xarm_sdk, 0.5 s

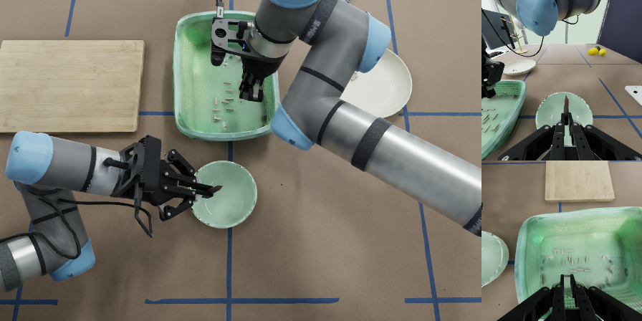R 612 -39 75, 0 22 -98, 100 -1 0, 16. L 393 39 79, -2 -82 -58, -100 2 0, 11. Camera 189 -18 796, 35 -1 -94, -1 -100 1
right.set_servo_cartesian([611.8, -38.9, 75.0, -180.0, -12.5, 89.2])
right.set_gripper_position(155)
left.set_servo_cartesian([393.4, 38.6, 78.7, 179.6, -54.9, -90.6])
left.set_gripper_position(102)

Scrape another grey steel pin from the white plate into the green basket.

right.set_servo_cartesian([621.2, -79.4, 126.8, -176.8, -9.1, 68.7])
right.set_gripper_position(300)
left.set_servo_cartesian([393.3, 38.5, 78.7, 179.5, -54.9, -90.6])
left.set_gripper_position(2)
